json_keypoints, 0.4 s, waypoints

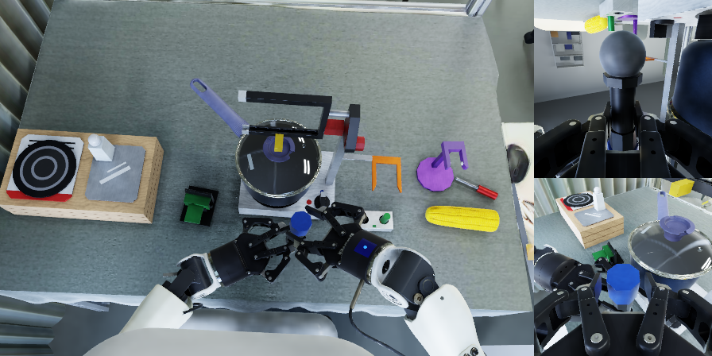R 332 -89 213, 50 71 -50, 82 -58 -1, 56. L 331 -85 146, 44 -90 7, 90 44 0, 26. Camera 122 -36 988, 36 1 -93, 4 -100 0
{"right": {"points": [272.3, -174.3, 272.5, 300.7, -67.1, 212.9, 362.9, -110.9, 212.3]}, "left": {"points": [278.8, 22.7, 137.7, 351.9, -74.9, 145.7, 310.3, -95.1, 145.6]}}

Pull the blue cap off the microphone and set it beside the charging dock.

{"right": {"points": [273.3, -173.0, 271.5, 324.5, -81.4, 212.4, 340.9, -92.8, 212.3]}, "left": {"points": [278.9, 22.8, 137.7, 340.1, -80.6, 145.6, 322.1, -89.3, 145.6]}}
